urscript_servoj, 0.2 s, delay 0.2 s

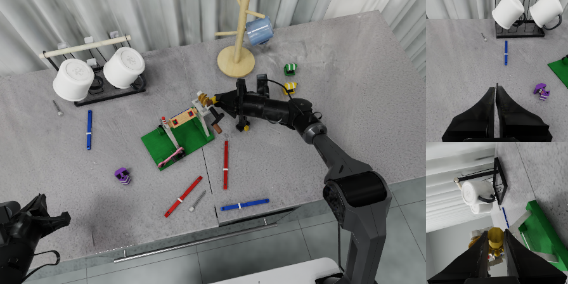R joints 0 128 -95 96 55 -14, 542 -94 104, 49 85 -18, -25 -6 -97, 18. L joints 14 63 -50 -31 30 32, 328 341 178, 82 1 -57, 1 -100 0, 0. Camera 141 -2 759, 39 -7 -92, -20 -98 -1
servoj([-0.0005, 2.2359, -1.6545, 1.6747, 0.9615, -0.2386]) # right
rq_move(209) # right
servoj([0.2500, 1.0918, -0.8780, -0.5371, 0.5263, 0.5640]) # left
rq_move(255) # left

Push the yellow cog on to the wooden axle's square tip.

servoj([0.0017, 2.2201, -1.6902, 1.5617, 0.9257, -0.0744]) # right
rq_move(255) # right
